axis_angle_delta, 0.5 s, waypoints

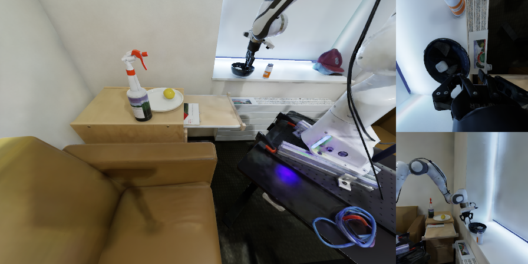R 581 -330 184, 13 -14 -98, -68 71 -20, 47. Camera 105 623 502, 48 -51 -71, -68 -73 6

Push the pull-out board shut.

position: -7.7 7.9 -2.5; rotation: 0.81 0.39 0.44 6.1; gripper: 4.6
